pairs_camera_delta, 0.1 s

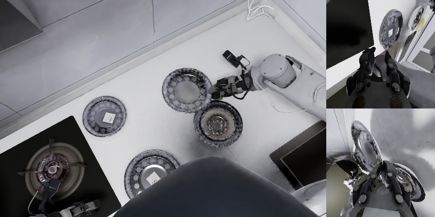R 177 -62 933, -72 19 67, 69 34 64, 5. L -211 296 771, 61 -8 79, 60 -61 -52, 24. Camera 938, 0 -38 -93

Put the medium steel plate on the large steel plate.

R: position x=-16 y=+28 z=-10 rotation rx=+0.0 ry=-2.2 rz=-5.6 grip=-5 | L: position x=+0 y=+0 z=+0 grip=+1
